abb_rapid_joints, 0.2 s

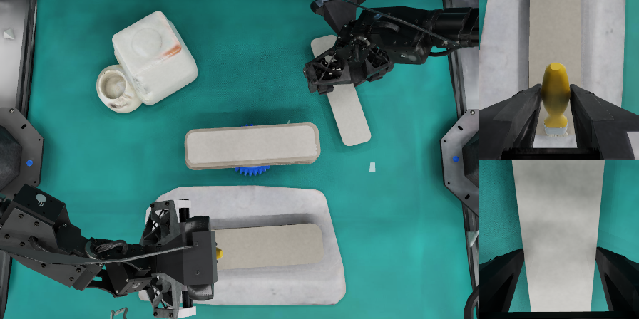R joints -29 10 32 1 49 46, 152 -190 36, -2 -4 -100, 27 -96 3, 55. L joints -30 3 22 34 37 -56, -165 47 166, 4 -61 -79, -100 -7 -1, 20. Camera -153 3 811, 20 0 -98, 1 -100 0
T_ROB_R: MoveAbsJ [-29.3,10.3,31.8,0.6,49.0,45.7], vmax, fine, tool0;
T_ROB_R: g_MoveTo 54.8;
T_ROB_L: MoveAbsJ [-30.1,3.2,22.1,33.9,37.3,-55.9], vmax, fine, tool0;
T_ROB_L: g_MoveTo 19.8;

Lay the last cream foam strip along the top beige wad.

T_ROB_R: MoveAbsJ [-29.4,9.2,30.6,0.8,49.8,45.5], vmax, fine, tool0;
T_ROB_R: g_MoveTo 43.6;
T_ROB_L: g_MoveTo 8.0;
